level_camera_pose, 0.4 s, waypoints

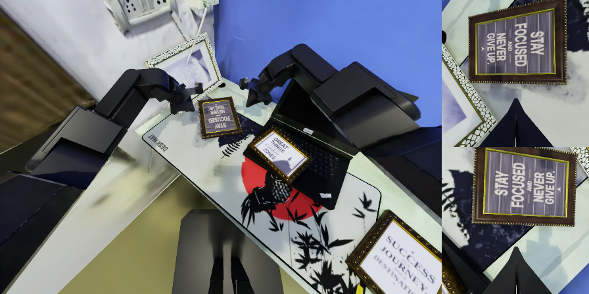R 116 402 443, -44 90 4, -20 -14 97, 0. L -123 392 408, 39 88 27, 14 24 -96, 0. Base. Camera 494, -1 86 50, 100 1 0
R529600361456590504480486597000 L469598352539588527514524404000 B500500500

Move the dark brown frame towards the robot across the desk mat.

R523605370452588503472482594000 L466604361535585539510538408000
